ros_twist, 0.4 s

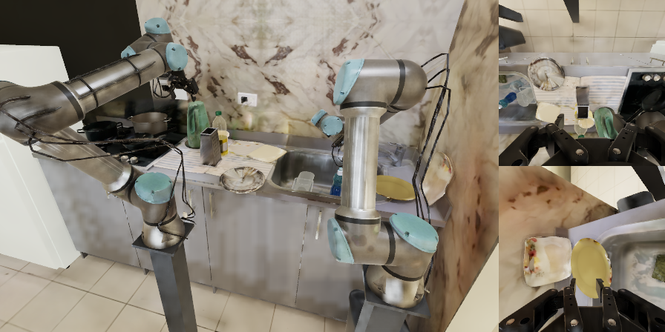R 557 -338 136, 0 -78 -62, 0 62 -78, 40. L 376 452 412, 44 2 -90, -1 100 2, 87. Camera -630 -124 705, 84 25 -48, 28 -96 0

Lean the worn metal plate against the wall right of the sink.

right_twist: {linear: {x: 0.004, y: 0.011, z: -0.111}, angular: {x: -0.25, y: 0.00, z: 0.01}}
right_gripper: {position: 0.040}
left_twist: {linear: {x: 0.000, y: 0.000, z: 0.000}, angular: {x: 0.00, y: 0.00, z: 0.00}}
left_gripper: {position: 0.087}
